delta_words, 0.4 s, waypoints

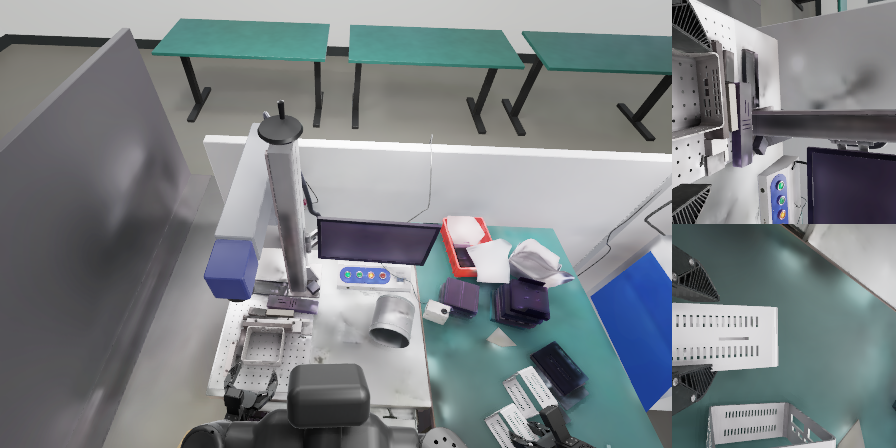R 588 1197 168, -21 88 43, 91 1 42, 56. L -227 1132 344, 17 29 94, 98 -1 -17, 108. Camera 1323, 1 77 63, 100 -2 0

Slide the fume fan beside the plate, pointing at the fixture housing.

R down 2 away 2 open 35
